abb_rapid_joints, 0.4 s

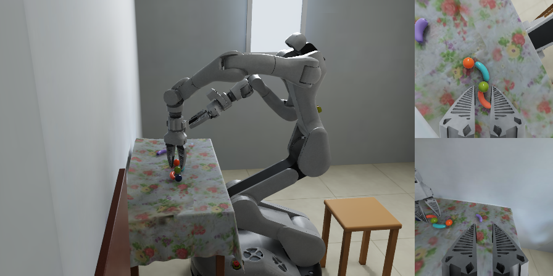R joints -98 -12 14 -164 15 -79 5, 460 -247 147, 84 8 -54, 14 -99 7, 47. L joints -33 10 129 -75 -37 19 -58, 545 37 38, 0 0 -100, -86 50 0, 46. Camera 573 1787 811, -9 -93 -34, -100 10 0
T_ROB_R: MoveAbsJ [-97.6,-11.8,14.2,-164.2,15.0,-79.1,5.0], vmax, fine, tool0;
T_ROB_R: g_MoveTo 47.1;
T_ROB_L: MoveAbsJ [-33.3,10.4,129.4,-74.7,-36.8,19.0,-57.6], vmax, fine, tool0;
T_ROB_L: g_MoveTo 46.3;

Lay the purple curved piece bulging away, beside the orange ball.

T_ROB_R: MoveAbsJ [-83.7,-33.5,18.2,-148.5,77.9,-79.4,-47.0], vmax, fine, tool0;
T_ROB_R: g_MoveTo 48.0;
T_ROB_L: MoveAbsJ [-35.4,11.9,129.1,-77.0,-37.7,19.6,-58.2], vmax, fine, tool0;
T_ROB_L: g_MoveTo 47.9;
